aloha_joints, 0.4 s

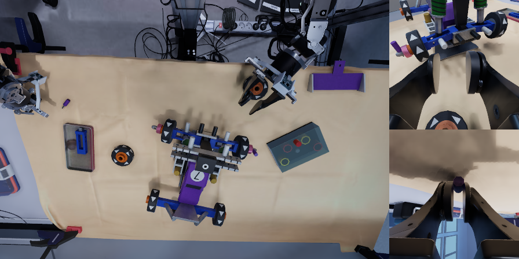R joints 27 63 -68 51 -73 10 13, 289 -521 18, 44 -31 -84, 58 81 1, 10. L joints 28 -23 -9 105 -12 -38 -12, 250 140 132, 79 -61 -4, -61 -79 -1, 29. Camera 120 12 679, 34 -2 -94, -2 100 -2
[0.481, -0.407, -0.150, 1.829, -0.210, -0.665, -0.214, 0.33, 0.470, 1.107, -1.192, 0.887, -1.278, 0.177, 0.221, 0.11]

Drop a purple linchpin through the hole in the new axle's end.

[0.481, -0.407, -0.150, 1.829, -0.210, -0.665, -0.214, 0.33, 0.399, 1.233, -1.061, 1.232, -0.892, 0.322, 0.195, 0.00]
